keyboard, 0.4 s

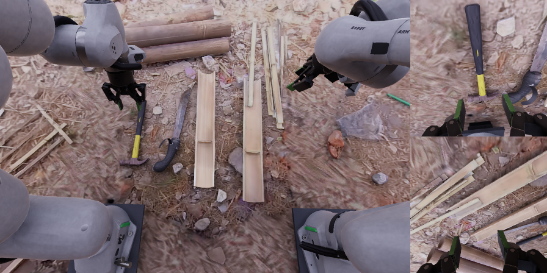R 284 613 447, -29 94 18, -52 0 -86, 60. L -269 723 412, -1 94 -34, 100 0 -3, 60. Camera 867, 0 92 38, 100 0 0

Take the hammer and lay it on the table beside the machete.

esc
